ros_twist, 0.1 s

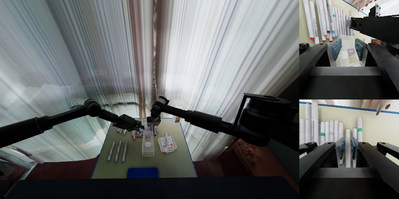R 615 -19 36, 40 4 -92, 8 -100 0, 15. L 514 68 142, 25 -55 -80, -1 -83 56, 34. Base. Camera 108 1 739, 78 0 -63, -1 -100 -1

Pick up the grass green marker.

right_twist: {linear: {x: 0.011, y: 0.004, z: -0.018}, angular: {x: 0.01, y: -0.03, z: -0.01}}
right_gripper: {position: 0.011}
left_twist: {linear: {x: 0.000, y: 0.000, z: 0.000}, angular: {x: 0.00, y: 0.00, z: 0.00}}
left_gripper: {position: 0.036}
cmd_vel: {linear: {x: 0.000, y: 0.000}, angular: {z: 0.00}}
